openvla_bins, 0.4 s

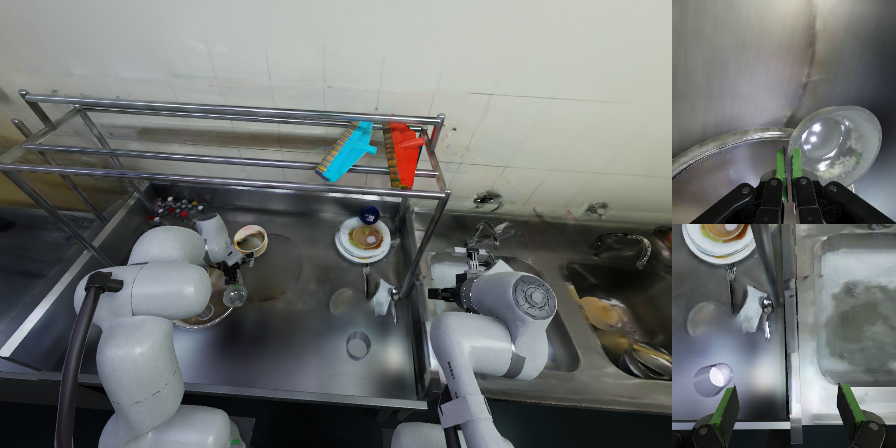R 316 197 769, 1 23 97, 100 5 -2, 87. L -415 252 1146, 8 81 58, 19 56 -80, 7. Camera 1096, 2 -67 -74

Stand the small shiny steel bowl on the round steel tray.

128 128 128 128 128 128 255 111 121 136 127 131 130 0
